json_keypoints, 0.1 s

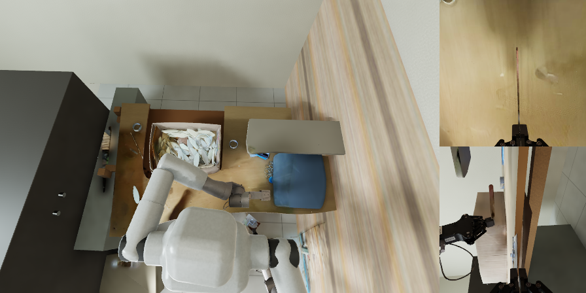R 65 -212 7, 93 35 -6, -7 0 -100, 2. L 255 -136 48, 25 -10 -96, -97 -5 -24, 1. Camera 63 -46 1204, 36 2 -93, 4 -100 -1
{"right": {"points": [-47.0, -254.4, 13.9, 65.9, -212.4, 17.4, 64.5, -212.4, -4.2]}, "left": {"points": [225.4, -124.8, 163.3, 244.9, -136.7, 45.0, 264.8, -135.8, 50.0]}}

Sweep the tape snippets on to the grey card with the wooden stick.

{"right": {"points": [-33.1, -254.9, 10.1, 79.4, -212.9, 19.1, 79.2, -212.9, -0.9]}, "left": {"points": [218.1, -125.6, 154.3, 246.1, -137.2, 37.8, 265.1, -136.5, 44.0]}}
